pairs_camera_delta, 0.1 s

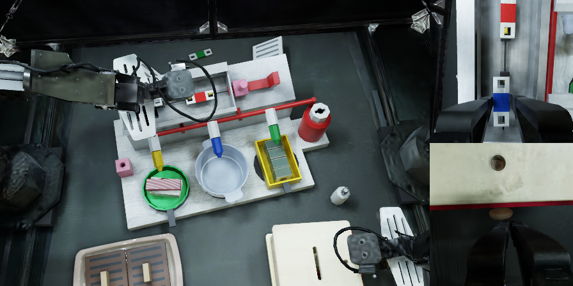R 303 228 711, -25 41 88, -5 -91 41, 0. L -140 -82 740, 12 -2 99, 24 97 -1, 20. Camera 805, -2 -42 -91

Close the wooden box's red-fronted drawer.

R: position x=-1 y=+5 z=+0 rotation rx=+0.6 ry=-0.4 rz=-1.3 | L: position x=+1 y=+0 z=+5 rotation rx=+0.7 ry=-0.9 rz=+0.5 grip=-20
